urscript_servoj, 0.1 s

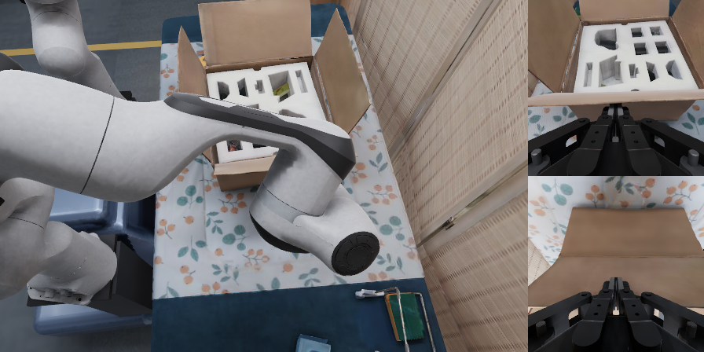R joints -5 9 -2 -116 49 106 12, 554 -152 284, -5 73 -68, -100 -7 0, 1. L joints 14 13 19 -109 -45 91 90, 519 375 294, 5 -74 -67, -100 -5 -3, 1. Camera 440 -503 971, 4 45 -89, 100 -8 0
servoj([-0.0921, 0.1564, -0.0354, -2.0193, 0.8494, 1.8450, 0.2067]) # right
rq_move(251) # right
servoj([0.2408, 0.2281, 0.3340, -1.8940, -0.7775, 1.5797, 1.5649]) # left
rq_move(251) # left

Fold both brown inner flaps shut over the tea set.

servoj([-0.0521, 0.0901, -0.0069, -2.0528, 0.8312, 1.8799, 0.2895]) # right
rq_move(255) # right
servoj([0.1808, 0.1319, 0.3192, -1.9646, -0.7376, 1.6545, 1.4543]) # left
rq_move(255) # left
